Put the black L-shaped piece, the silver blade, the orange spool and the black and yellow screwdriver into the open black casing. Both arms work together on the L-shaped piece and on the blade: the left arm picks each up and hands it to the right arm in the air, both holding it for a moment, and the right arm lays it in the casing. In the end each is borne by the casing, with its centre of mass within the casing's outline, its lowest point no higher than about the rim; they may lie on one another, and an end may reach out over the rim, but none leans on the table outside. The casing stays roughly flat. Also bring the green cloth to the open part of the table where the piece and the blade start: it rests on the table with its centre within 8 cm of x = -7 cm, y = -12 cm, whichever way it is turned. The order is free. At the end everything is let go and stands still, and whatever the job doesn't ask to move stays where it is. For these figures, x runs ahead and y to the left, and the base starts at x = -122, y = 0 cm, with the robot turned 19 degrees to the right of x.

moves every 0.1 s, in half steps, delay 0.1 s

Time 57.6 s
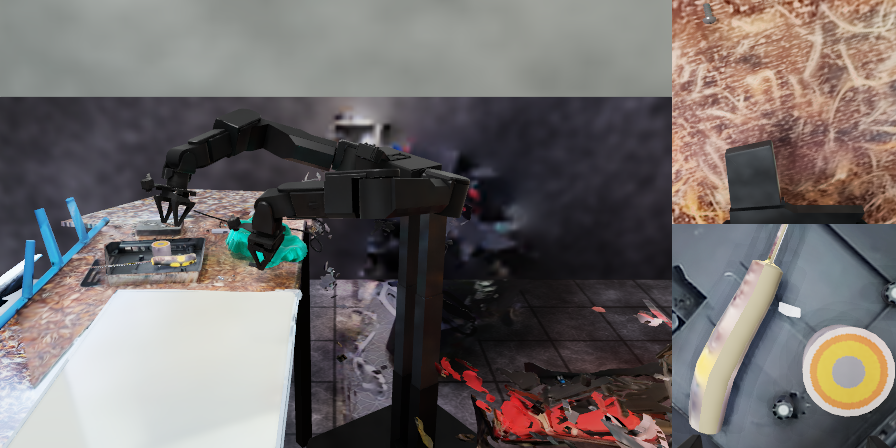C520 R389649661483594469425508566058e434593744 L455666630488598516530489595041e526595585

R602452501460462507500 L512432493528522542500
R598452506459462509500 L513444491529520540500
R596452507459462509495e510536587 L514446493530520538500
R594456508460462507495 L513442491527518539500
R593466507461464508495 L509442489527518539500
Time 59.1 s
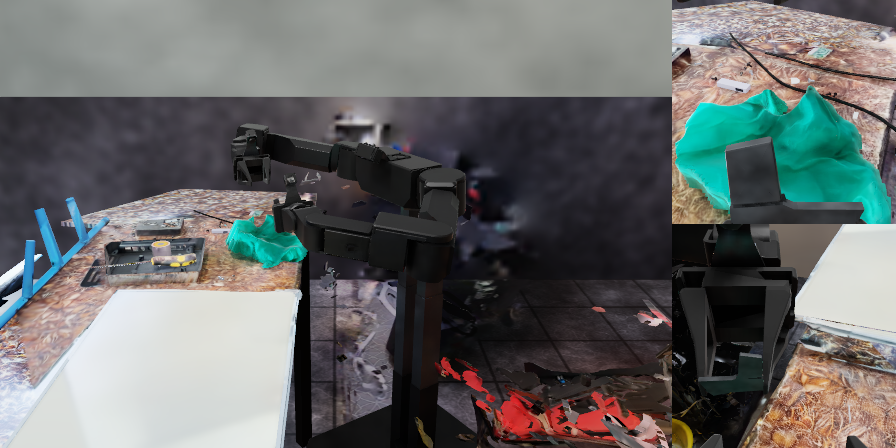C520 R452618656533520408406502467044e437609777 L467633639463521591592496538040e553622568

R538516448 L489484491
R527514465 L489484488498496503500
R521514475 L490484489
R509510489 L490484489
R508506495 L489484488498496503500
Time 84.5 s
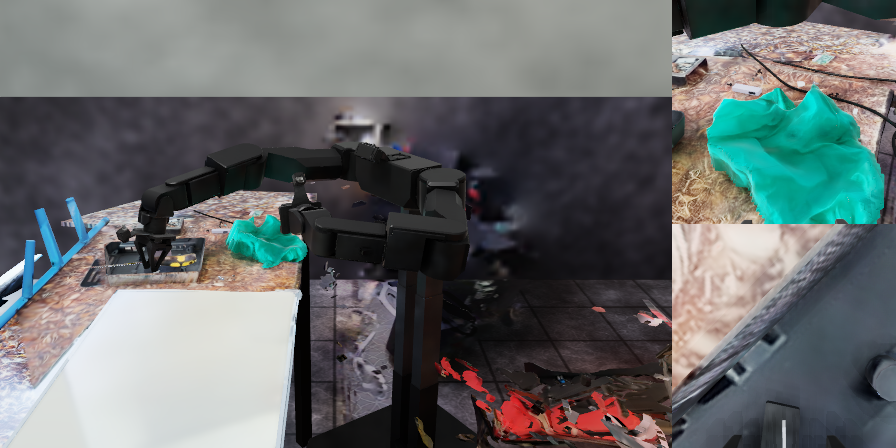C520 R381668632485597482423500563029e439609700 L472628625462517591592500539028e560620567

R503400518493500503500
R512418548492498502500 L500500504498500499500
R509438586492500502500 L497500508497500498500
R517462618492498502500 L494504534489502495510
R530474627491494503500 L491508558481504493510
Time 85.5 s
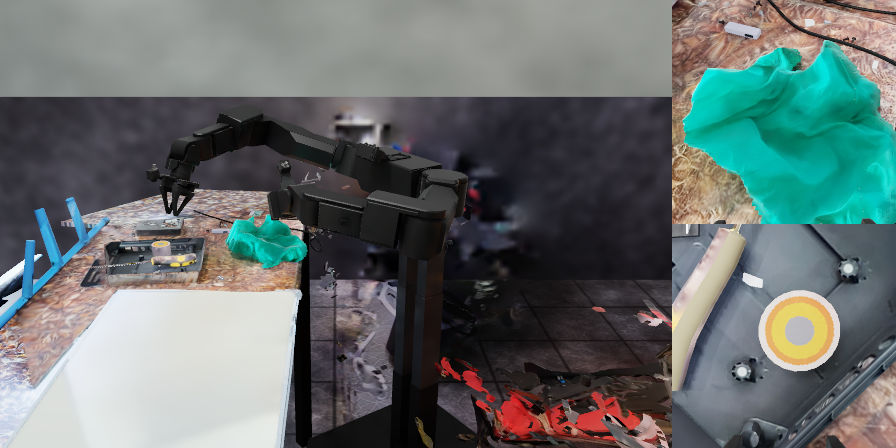C520 R389644672477593470421501562029e437592756 L464633646464549580591500541048e546609573

R535488637492498505500 L486524651458516485508
R536484633490498505500 L486526648456516484511
R534482631490498505500 L482528646456514484507
R532486620491498503500 L483534630461512487505
R526488604492500505500 L480540609466510490500
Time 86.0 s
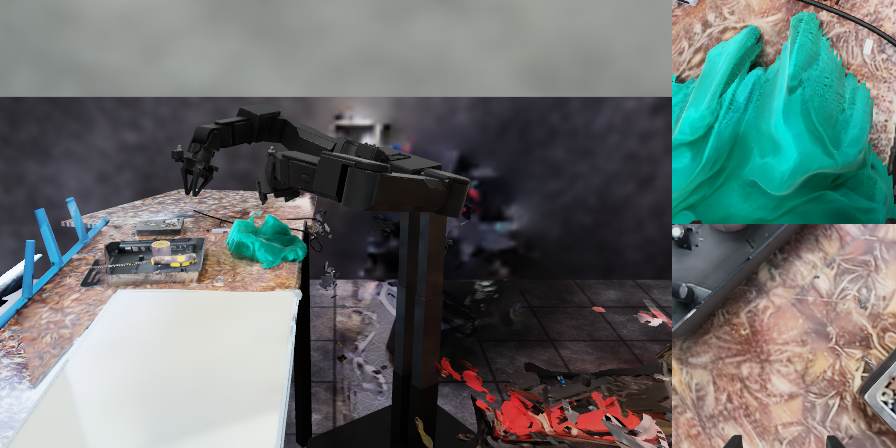C520 R396641704473589463420500560029e447597789 L458639679479579557594500533063e519592593

R520492572493500503500 L484544573477506492500e430496579
R515494550 L487544554484504495500e447510557
R510496525 L494538527493502496500
R504494512 L499540513
R505496508 L505532508
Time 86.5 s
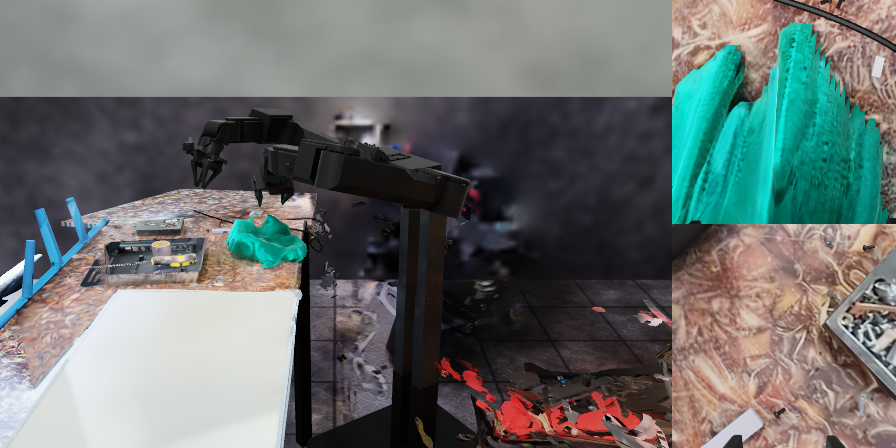C520 R399640717471587461420501560029e455602802 L455646693484588544595502530064e506588609

R503496507 L506520509
R503496507 L507512512
R502494508 L507512512
R502496508 L507512512
R501496506 L507512512
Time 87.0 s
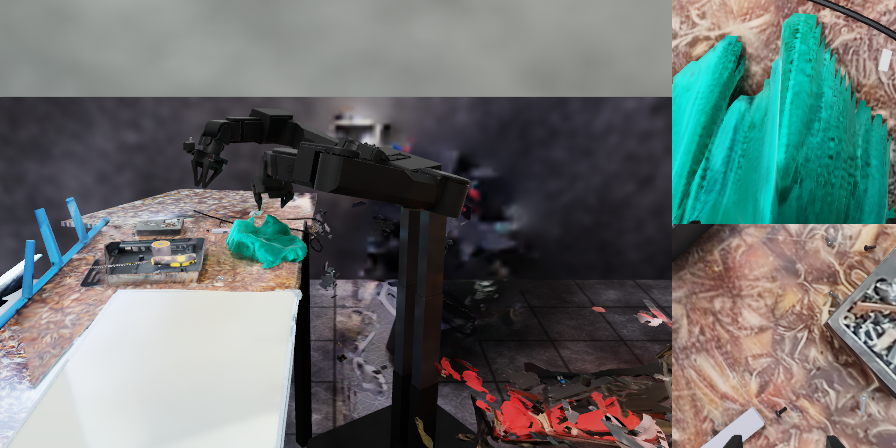C520 R399639717471587460420501560029e456602803 L454648692485589544595501531064e505589609

L505510510
L505506508
L502502504
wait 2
L502506501
L503512499
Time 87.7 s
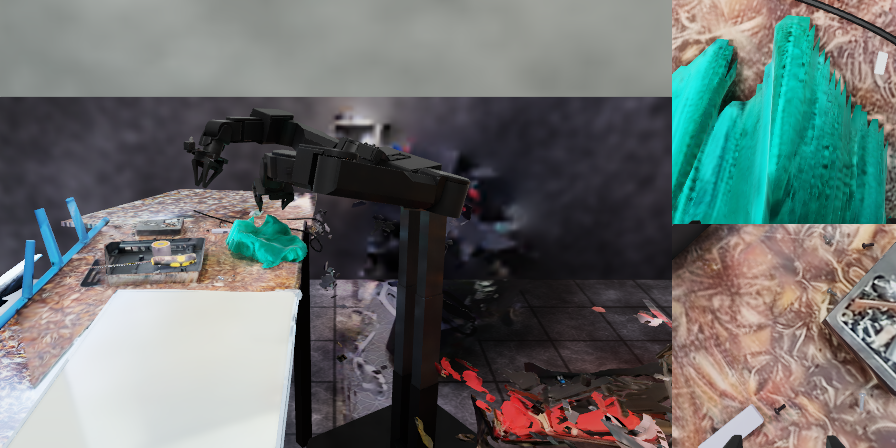C520 R399639718471587460420501560029e456603803 L455650693486589544595500530064e504591609

L503524499
L504530498
L507536497
L506538499
L504532498
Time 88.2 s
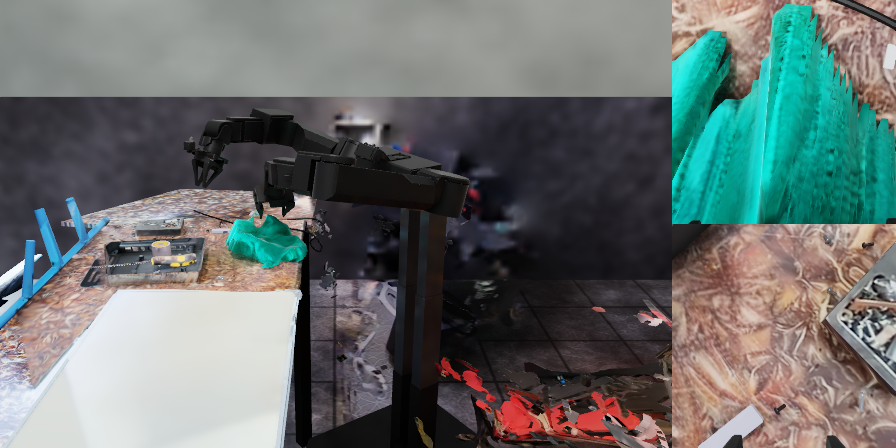C520 R399639718471587460420501560029e456603803 L455656694485588545595501530064e503594609

L502526497
L501516498
L501512498
L501506498500500500494
L501504498500500500494
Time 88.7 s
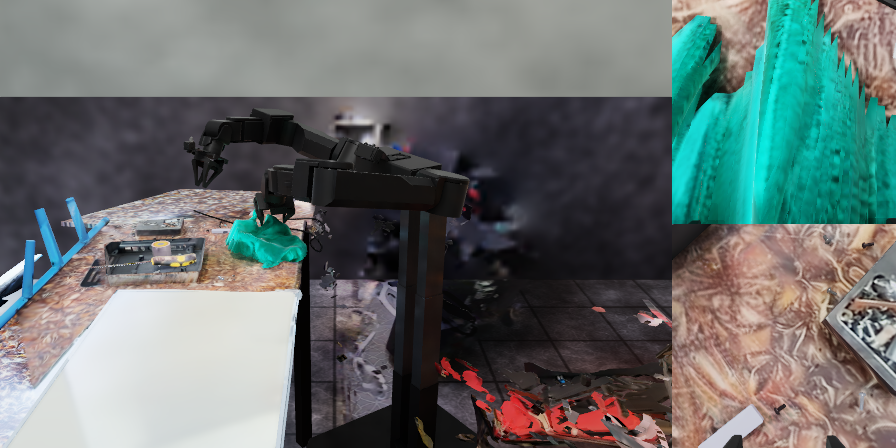C520 R399639718471587460420501560029e456603803 L455660693486588545595500530063e502596608

L503504499500500500488
L501504498498500499488
L504504498499500497488
L504504498499500497488
L502504497498500499488
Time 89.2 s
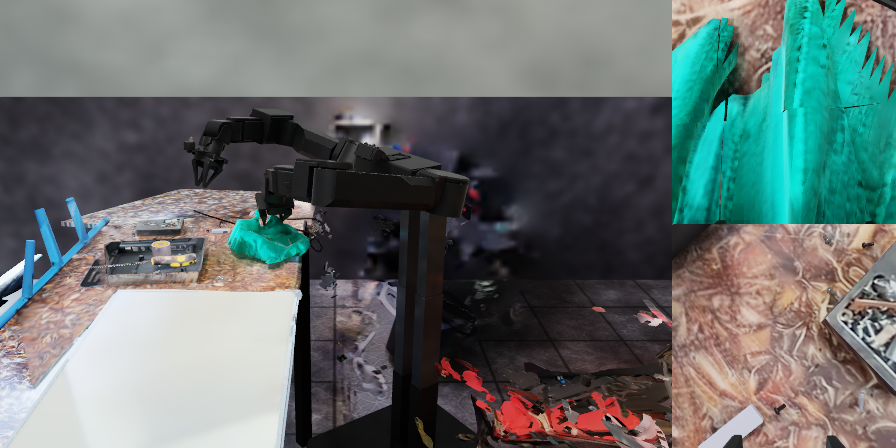C520 R399639718471587460420501560029e456603803 L455660694485588545595501530045e502597608

L501504498498500499488
L501504498499500497494
L501504498498500499494
L499502497500500500494
L501502498500500500504
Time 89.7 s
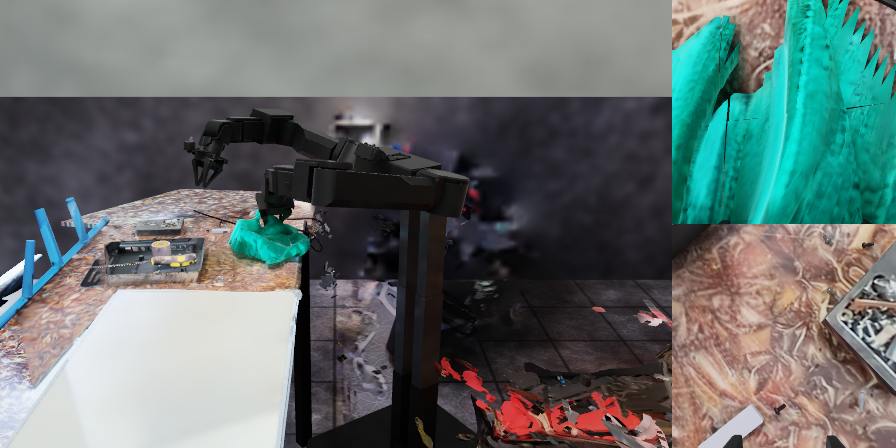C520 R399639718471587460420501560029e456603803 L455660694485588545596501530043e502596609

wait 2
L501490498
L501478498
L500448500
L496418500
L488382500502498508500
L481356500502496511500
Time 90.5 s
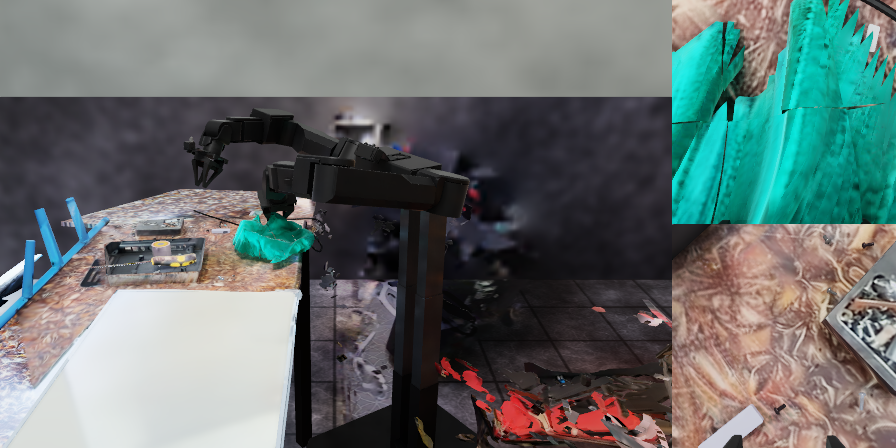C520 R399639718471587460420501560029e456603803 L458656693491590543596495529043e503594609

L479354492503498514500
L477364483504498512500e536450492
L481388455504496509500
L483404437505496510500
L486430406501498510500
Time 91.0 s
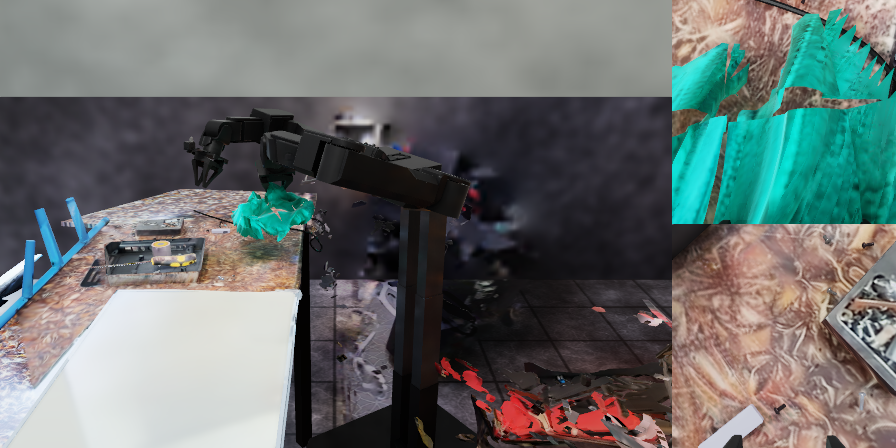C520 R399639718471587460420501560029e456603803 L458635689492590542596496526043e509585607

L489446391501500510500
L491460380502498508500
L492468374501496506500
L494476375502498504500
L494480375502498504500
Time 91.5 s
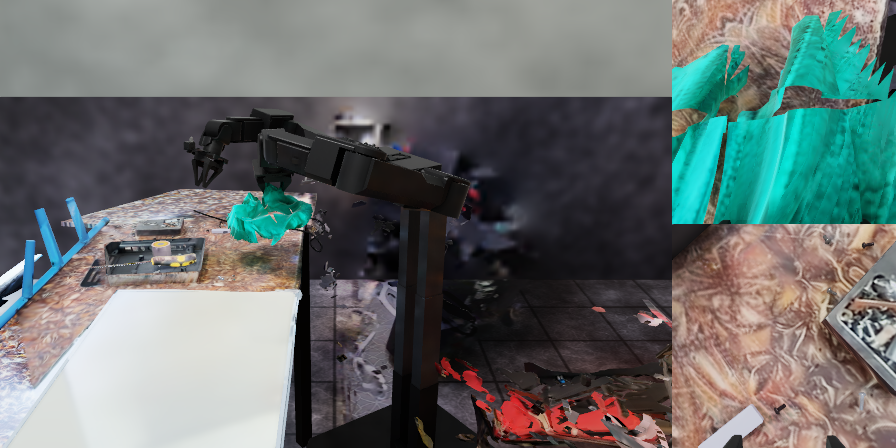C520 R399639718471587460420501560029e456603803 L459630666493592539598499521043e519586596

L494480375502496504500e550488470
L494478373501496503500e546476480
L492480374493494503500
L488474388495494508500
L493496415491496506500e521476501
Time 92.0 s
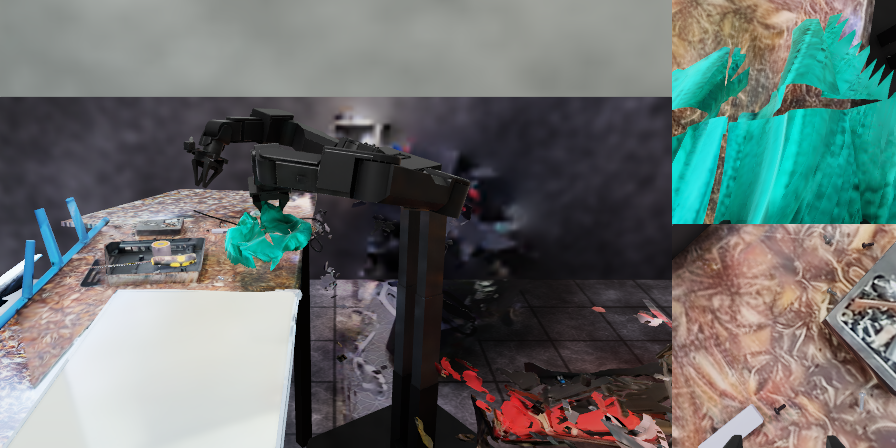C520 R399639718471587460420501560029e456603803 L461633635499593536599495516043e527588589

L494518435487494501500e509474508
L496532455475494498500
L493534481477498502500
L496538502485502502500
L498544515491504499500e483492515
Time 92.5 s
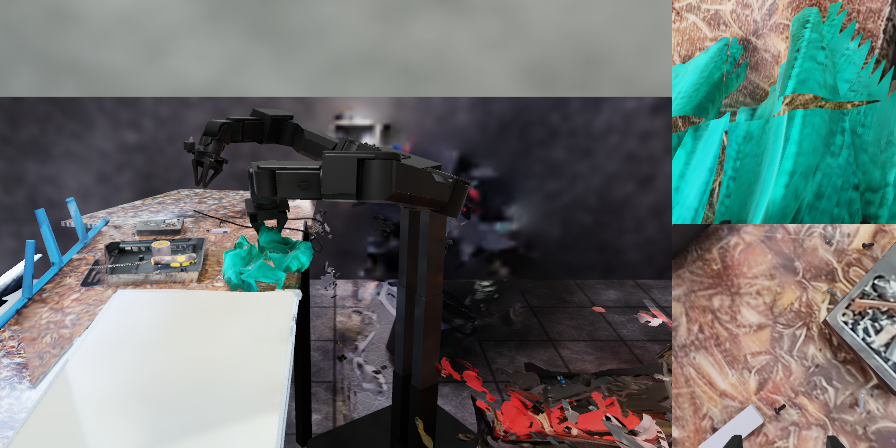C520 R399639718471587460420501560029e456603803 L460646621501598520598495520043e527587589

L496530514e486484517
L496512502492502502500
L492486502497500508500
L492484505500500507500
L492480505500500507500
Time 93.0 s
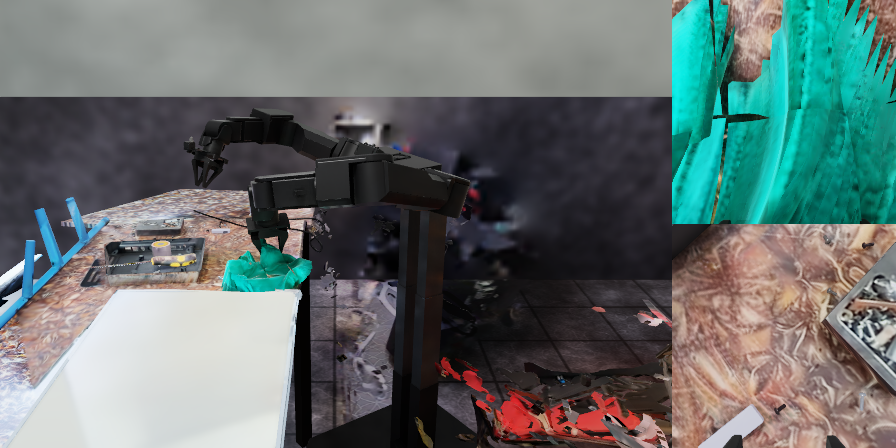C520 R399639718471587460420501560029e456603803 L461656622505599516598492519043e523589591

L492478505500500507500
L492478505502502508500
L492476505503502507500
L492476505503500507500
L492478502503498507500
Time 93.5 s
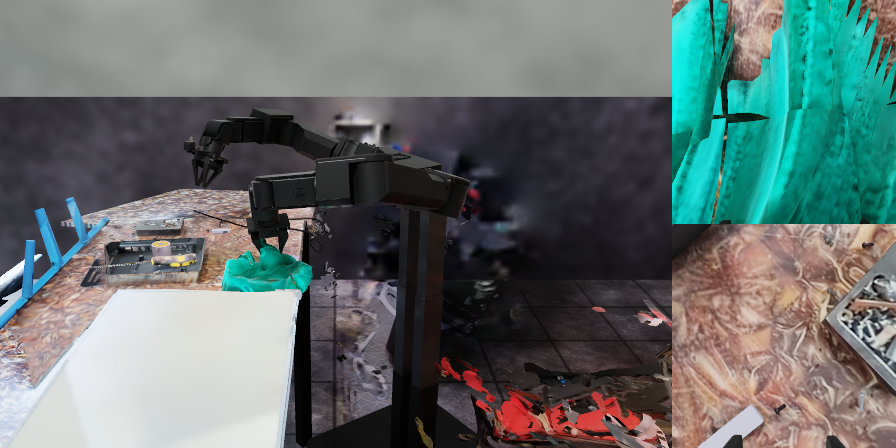C520 R399639718471587460420501560029e456603803 L461656623504599515598493519043e523589591

L494480501
L496484500
L499490497
L498492496
L499492497
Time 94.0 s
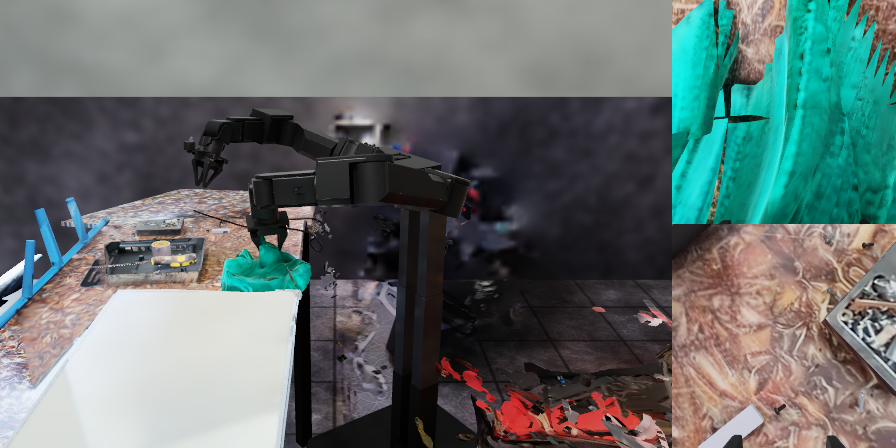C520 R399639718471587460420501560029e456603803 L460655624503599516598494519043e523589590

L499492497
L499494497
L499494497
hold
hold
hold
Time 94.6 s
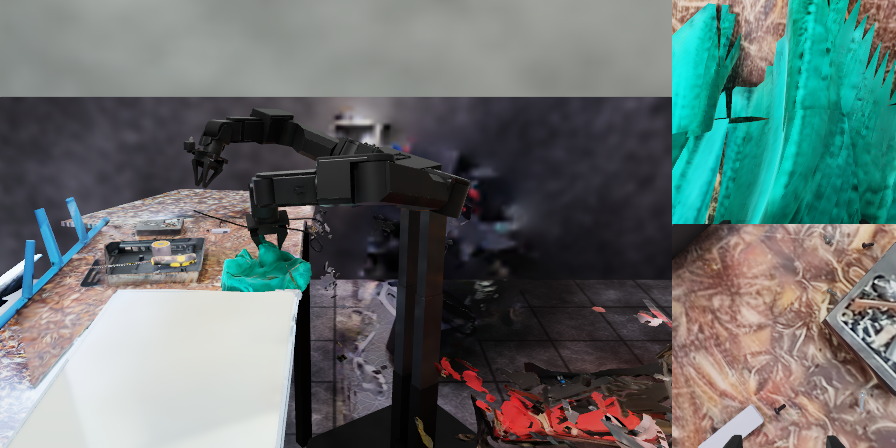C520 R399639718471587460420501560029e456603803 L460654623502599516598495519043e524589590

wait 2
L499502497502500501500
L500504496506500502500
L502514489512500503500
L504524483518500505500
L505534482522498502500
L505536482522496502500
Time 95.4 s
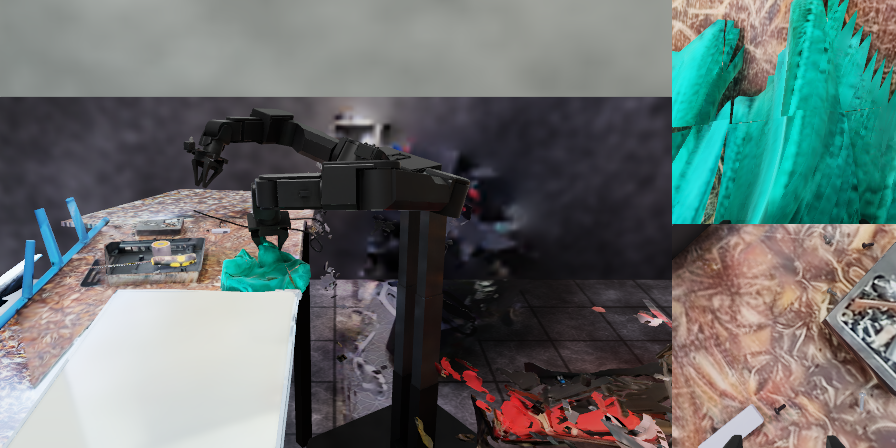C520 R399639718471587460420501560029e456603803 L460654621497597525598498517043e527592586

L502526489515498502500
L503522492512498500500
L501518498506500499500
L501516498
L501516498
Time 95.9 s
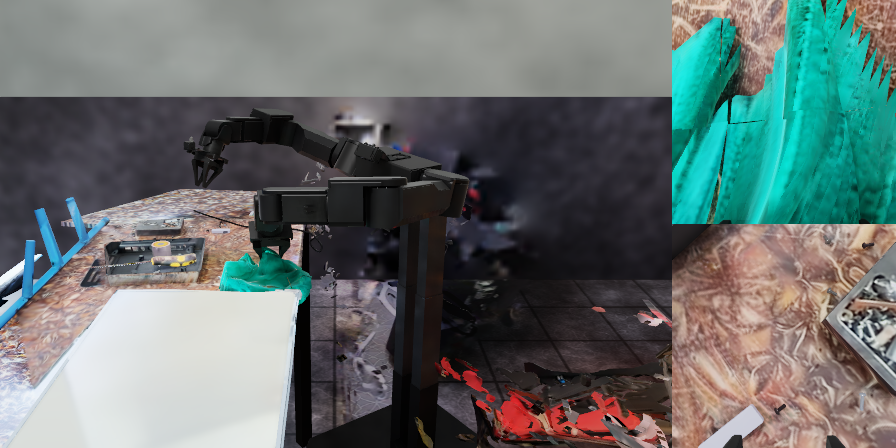C520 R399639718471587460420501560029e456603803 L461657619494594534598499518043e530599582

L501516498
L500516500
L502516501
L502512501
L500504500
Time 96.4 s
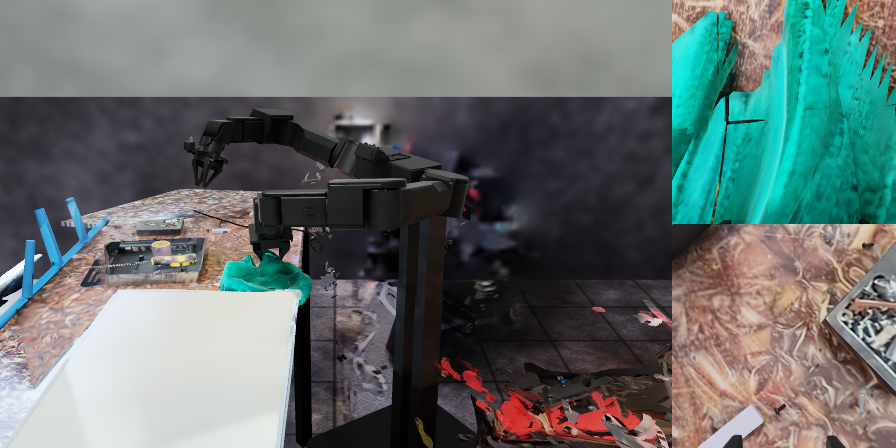C520 R399639718471587460420501560029e456603803 L461658619495594534598499518043e530600582

hold
hold
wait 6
L502500501500500500530
L502500501500500500530
L502498501500500500520
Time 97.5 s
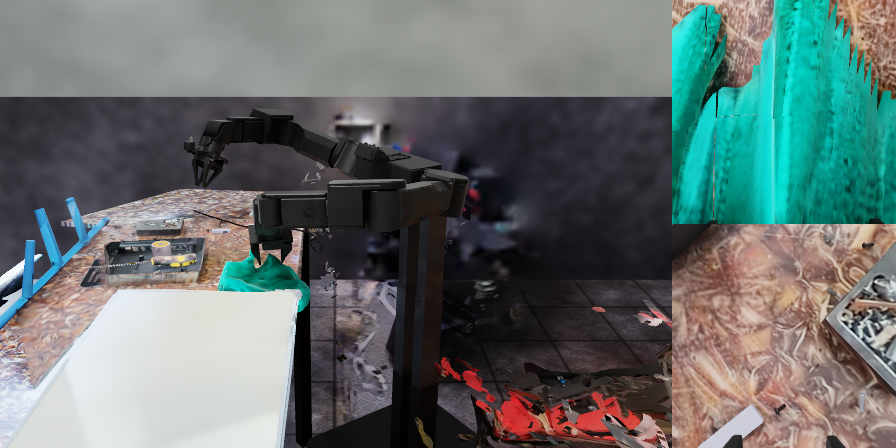C520 R399639718471587460420501560029e456603803 L461659619495594534598498518060e529600581

L500496500
L499496502
L500496500
L500496500
L501488498
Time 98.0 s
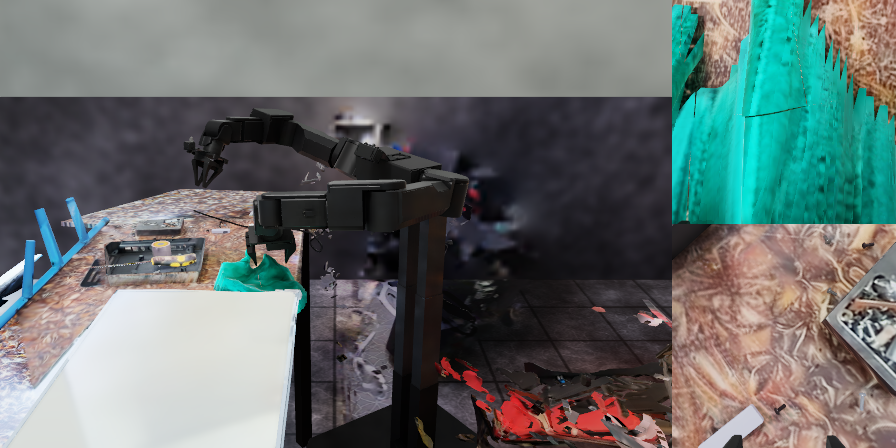C520 R399639718471587460420501560029e456603803 L461659619495594534598498519071e529600581

L500480496
L500460488502500501500
L498440480
L495414475503496507500
L494402480507496507500
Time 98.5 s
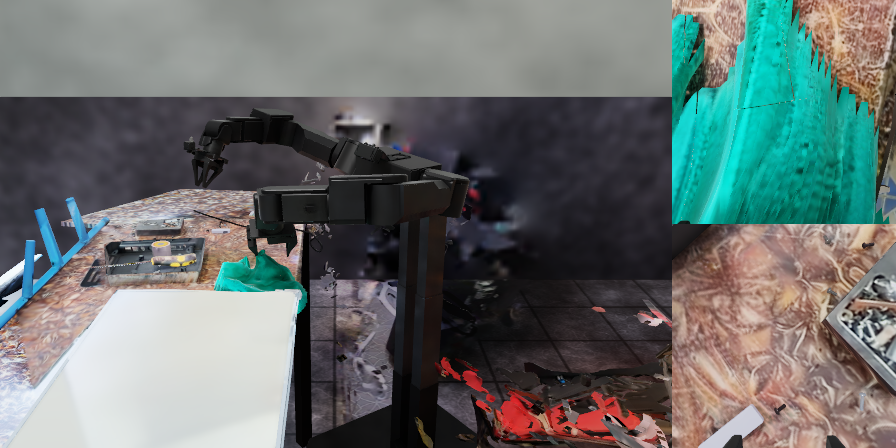C520 R399639718471587460420501560029e456603803 L462655618497593537598497517071e530597582

L494406480507496507500
L492414483508496505500
L490438489507496504500
L490456494500498504500e499476513
L493474503
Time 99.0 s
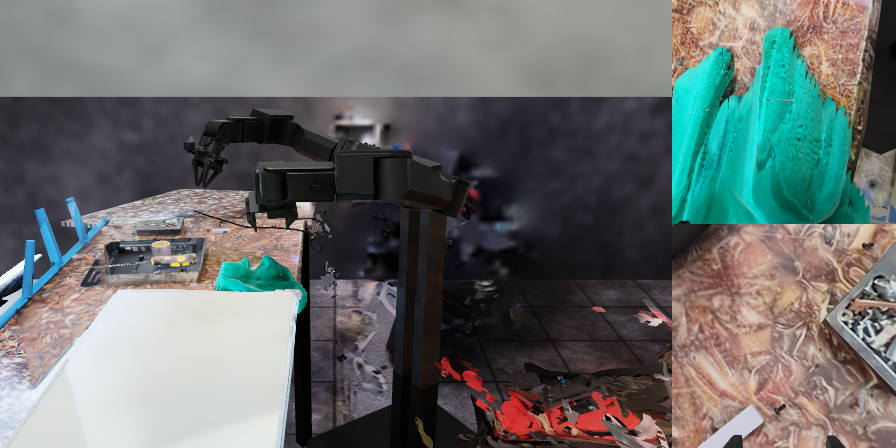C520 R399639718471587460420501560029e456603803 L462635615493588546598498519071e533586586

L493482503
L493486503
L494486506
L494486506
L495486504
L495488504
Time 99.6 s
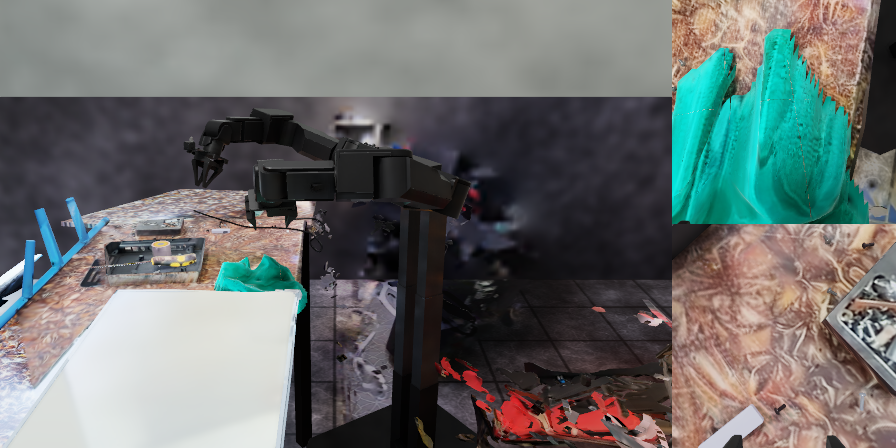C520 R399639718471587460420501560029e456603803 L462634615493588546598499519071e533585586

L498492503
L499496502
hold
hold
hold
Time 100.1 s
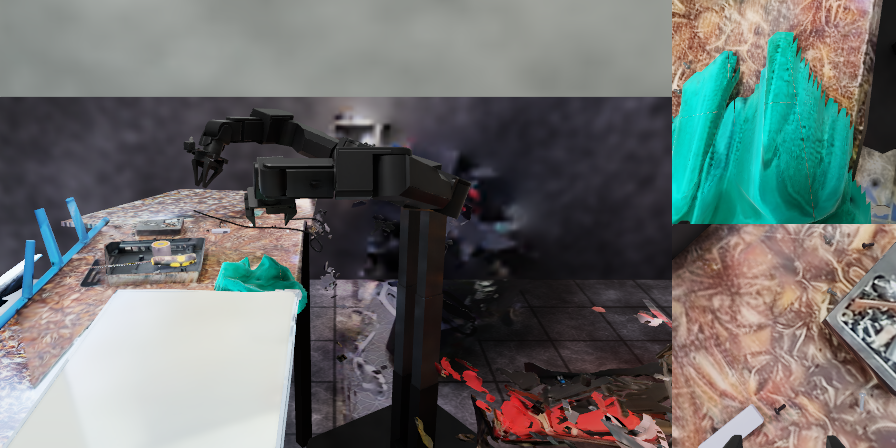C520 R399639718471587460420501560029e456603803 L462633615492589546598499518071e533585587

hold
hold
hold
hold
hold
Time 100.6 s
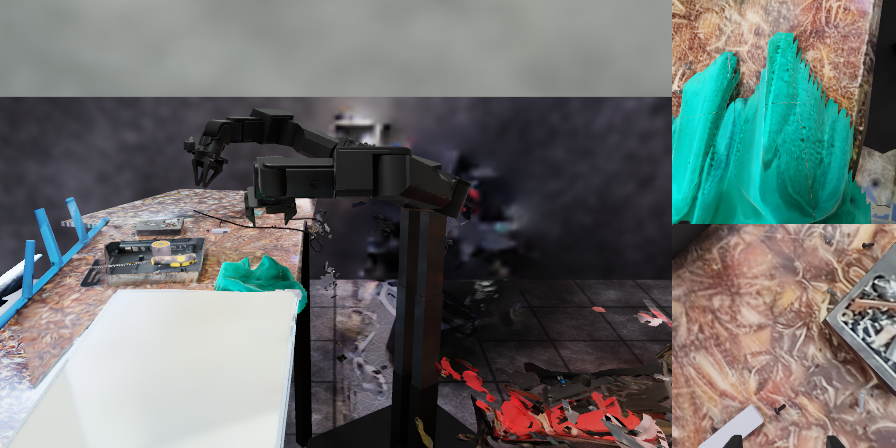C520 R399639718471587460420501560030e456603803 L462633615492589546598499518071e533585587

hold
hold
hold
hold
hold
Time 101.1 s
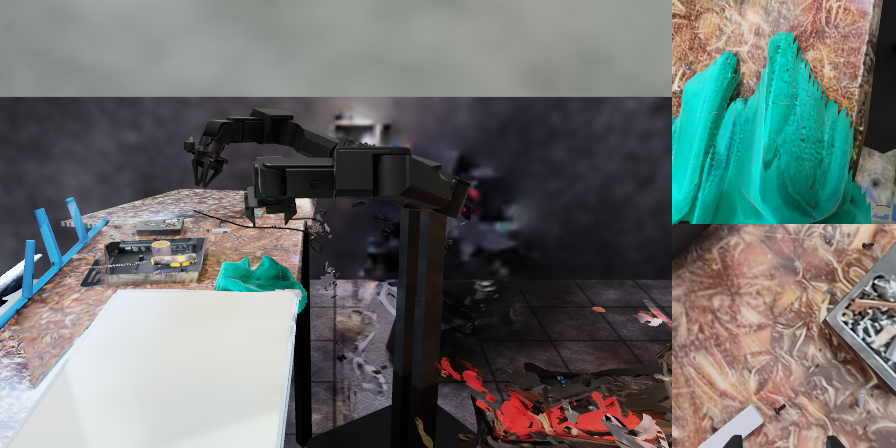C520 R399639718471587460420501560030e456603803 L462633615492589546598499518071e533585587

done
